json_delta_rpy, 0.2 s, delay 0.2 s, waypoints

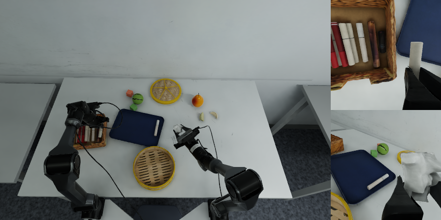R 344 -109 168, 82 52 -24, 56 -81 16, 43. L 366 302 151, 13 -14 -98, 7 -99 15, 14. Camera -103 -31 1045, 54 -1 -84, 1 -100 2

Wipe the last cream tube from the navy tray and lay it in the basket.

{"right": {"position": {"x": 34.5, "y": -47.7, "z": 14.0}, "rotation": {"roll": 0.6, "pitch": -0.3, "yaw": -6.2}, "grip": 0.38}, "left": {"position": {"x": 19.3, "y": 70.2, "z": -20.0}, "rotation": {"roll": 2.5, "pitch": -0.5, "yaw": 1.5}, "grip": 0.00}}
